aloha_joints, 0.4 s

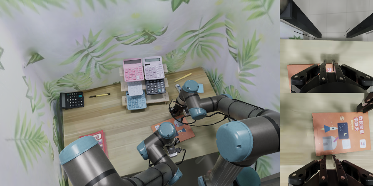R joints 88 -78 126 -138 -84 -4, 456 -164 19, 0 11 -99, -3 99 11, 25. L joints 22 -83 135 -148 -92 -70, 270 -44 22, 0 -12 -99, -2 99 -12, 24. Camera -23 191 1201, 50 -13 -86, -25 -97 0
[0.382, -1.448, 2.351, -2.584, -1.611, -1.214, 0.28, 1.529, -1.357, 2.197, -2.405, -1.468, -0.069, 0.28]

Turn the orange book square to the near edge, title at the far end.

[0.423, -1.450, 2.346, -2.558, -1.623, -1.032, 0.28, 1.506, -1.387, 2.239, -2.425, -1.477, 0.056, 0.28]
